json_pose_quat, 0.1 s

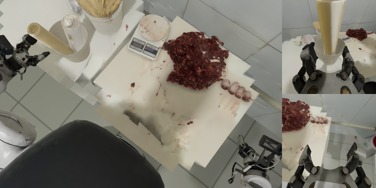R 459 -368 203, 80 10 -59, 16 -99 4, 121. L 259 538 216, 98 -21 1, -21 -98 -1, 84. Camera 208 -15 996, 17 13 -98, 61 -79 0
{"right": {"position": [0.459, -0.368, 0.203], "rotation": [0.018, -0.888, -0.079, -0.453], "gripper": 0.121}, "left": {"position": [0.259, 0.538, 0.216], "rotation": [0.072, 0.700, -0.076, 0.707], "gripper": 0.084}}

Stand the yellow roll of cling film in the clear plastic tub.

{"left": {"position": [0.246, 0.540, 0.219], "rotation": [0.073, 0.713, -0.076, 0.693]}}
